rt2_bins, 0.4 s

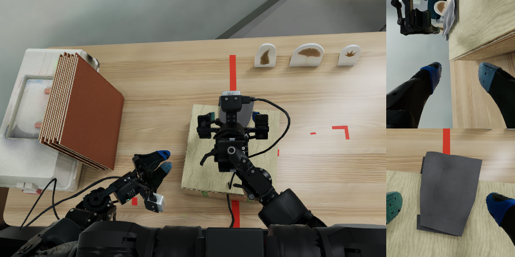R 359 -9 131, 75 -4 -66, -3 -100 4, 94. L 246 157 123, 63 -74 -23, -29 6 -96, 44. Camera 1 5 928, 37 10 -92, 2 -99 -11

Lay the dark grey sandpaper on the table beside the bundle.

0 128 128 127 129 129 128 0 127 128 112 142 115 110 137
